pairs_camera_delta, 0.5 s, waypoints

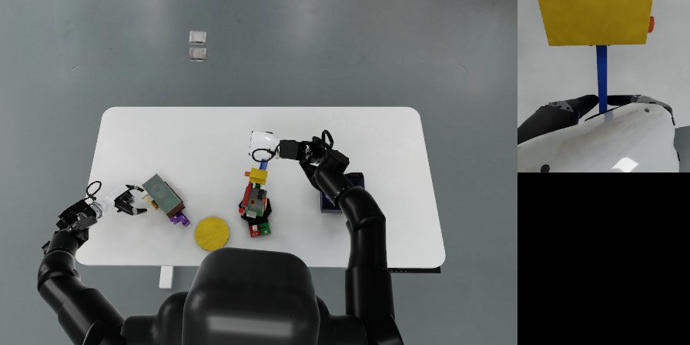R 20 -59 1213, 6 21 98, -97 -23 10, 7, tips -20 121 198, -21 156 219, -32 110 174, -53 115 167, -72 125 156. L -378 98 1241, 89 15 42, -21 -70 69, 71, tips 29 100 189, 29 202 196, 39 126 149, 60 131 142, 82 135 135. Camera 1221, -2 -40 -92

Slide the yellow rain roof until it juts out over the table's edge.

R: rotation rx=+0.0 ry=+0.0 rz=+0.1 grip=-7 thumb thumb_x=+0 thumb_y=+0 thumb_z=+0 index index_x=+0 index_y=-1 index_z=+0 middle middle_x=+0 middle_y=+0 middle_z=+0 ring ring_x=+0 ring_y=+0 ring_z=+0 | L: position x=+3 y=-5 z=+3 rotation rx=+0.0 ry=+0.3 rz=+0.7 grip=+5 thumb thumb_x=+0 thumb_y=+0 thumb_z=+0 index index_x=+0 index_y=+0 index_z=+0
